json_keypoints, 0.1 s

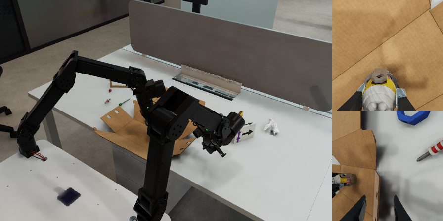R 382 -254 82, 42 64 -64, 6 -72 -69, 32. L 368 -36 52, 17 -13 -98, -60 -80 0, 36. Camera -411 -663 833, 67 48 -57, 58 -81 0
{"right": {"points": [331.8, -330.9, 158.5, 380.5, -234.9, 99.6, 383.8, -272.5, 63.9]}, "left": {"points": [346.9, -20.5, 168.8, 351.2, -58.8, 51.8, 384.5, -14.0, 51.7]}}

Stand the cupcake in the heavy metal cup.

{"right": {"points": [360.4, -323.7, 163.4, 414.7, -236.5, 96.0, 418.5, -279.3, 64.7]}, "left": {"points": [347.4, -19.2, 167.8, 352.8, -54.9, 50.7, 382.9, -15.0, 50.6]}}
